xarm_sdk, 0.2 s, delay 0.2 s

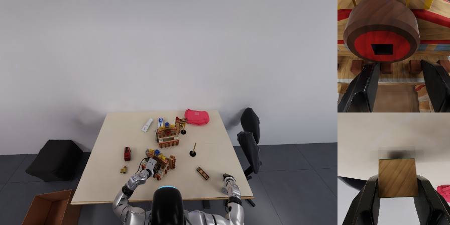R 278 -425 25, 63 -28 -72, 42 91 1, 31. L 322 76 94, 74 -44 -51, -51 -86 0, 45. Camera -61 -8 1004, 70 1 -72, 2 -100 1
right.set_servo_cartesian([278.4, -425.2, 25.2, 179.1, 43.8, 154.6])
right.set_gripper_position(321)
left.set_servo_cartesian([322.3, 75.9, 93.8, 180.0, -59.5, -30.4])
left.set_gripper_position(471)

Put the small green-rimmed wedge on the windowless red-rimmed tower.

right.set_servo_cartesian([277.1, -434.2, 56.2, 180.0, 44.9, 154.1])
right.set_gripper_position(0)
left.set_servo_cartesian([322.4, 75.7, 93.9, 179.8, -59.5, -30.2])
left.set_gripper_position(0)
